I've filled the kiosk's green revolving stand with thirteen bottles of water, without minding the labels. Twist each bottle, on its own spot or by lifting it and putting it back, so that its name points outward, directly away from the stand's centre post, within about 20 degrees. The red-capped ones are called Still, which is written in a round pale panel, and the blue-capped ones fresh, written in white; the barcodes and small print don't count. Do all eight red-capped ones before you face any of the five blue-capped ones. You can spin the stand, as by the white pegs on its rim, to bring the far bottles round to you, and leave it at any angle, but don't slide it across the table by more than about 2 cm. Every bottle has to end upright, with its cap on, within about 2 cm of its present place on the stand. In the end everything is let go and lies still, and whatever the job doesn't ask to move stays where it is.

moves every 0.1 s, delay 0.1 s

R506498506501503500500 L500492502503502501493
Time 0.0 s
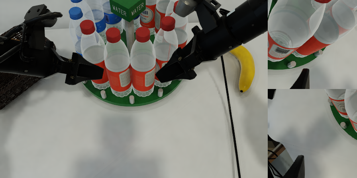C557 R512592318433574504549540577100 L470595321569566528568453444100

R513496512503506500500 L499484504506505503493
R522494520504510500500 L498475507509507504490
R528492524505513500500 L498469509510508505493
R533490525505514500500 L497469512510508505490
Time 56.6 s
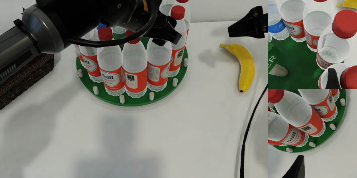C557 R553588339448574543584534543100 L511588342546575548573500431046

L499501498501498502474
L499501499500499502486
L499501499500500501491
L499501500500500501491
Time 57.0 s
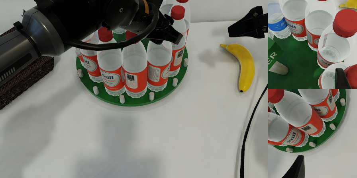C557 R553588339448574543584534543100 L511588341545575549574500433030

L499501500500500501491
L504485504503503499490
L508468508506507496490
L509465508506513497490
L508463507506518496490
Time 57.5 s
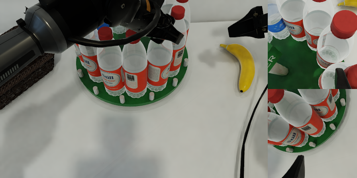C557 R553588339448574543584534543100 L512588342546576546569502428030

L508466506505520495490
L508470505505521494490
L507474503505522494490
L506477502505522494490
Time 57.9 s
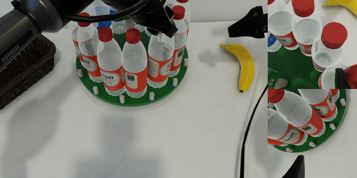C557 R553588339448574543584534543100 L513585343555577532550501414030

L506476501505522494490
L506475500505522494490
L506475499504522494490
L506476498504521493490
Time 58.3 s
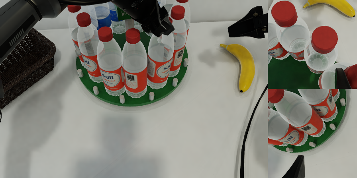C557 R553588339448574543584534543100 L513586342561578516527499404030

L506476498504514493490
L506476498504507493490
L505485499504506493490
L504494500503507494490
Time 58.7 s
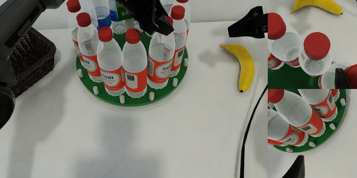C557 R553588339448574543584534543100 L513585342563577509515499401030

L501503499502507496518
L497510497501506499518
L498494498501498499511
L499483499500492499500
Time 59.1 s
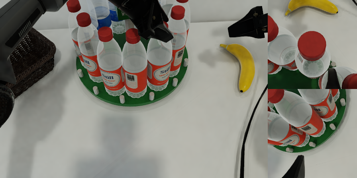C557 R553588339448574543584534543100 L513588341564576505508500400047

L496478500500489499500
L492477499500490499500
L482483496500493500500
L474489493500496500500
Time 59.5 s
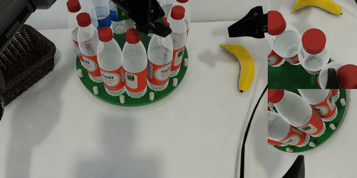C557 R553588339448574543584534543100 L510582340563576512518500402047

L469495491500497501500
L469499492
L476501493499499500500
L481500494499499500500
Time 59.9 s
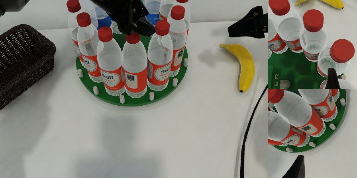C557 R553588339448574543584534543100 L500580338562577515522501402047

L485500495499498499500
L488499495
L491499496
L493499497
